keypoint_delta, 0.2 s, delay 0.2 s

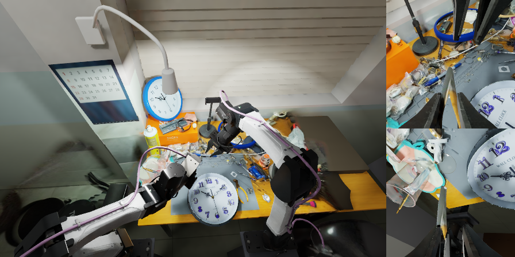R 71 603 375, -51 84 -16, 72 32 -61, 19. L 4 622 330, 51 41 75, 78 15 -61, 14. Camera 822, 0 76 65, 100 0 0

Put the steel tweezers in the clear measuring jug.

R523517502529516482533511502 L460466515470543490474548481
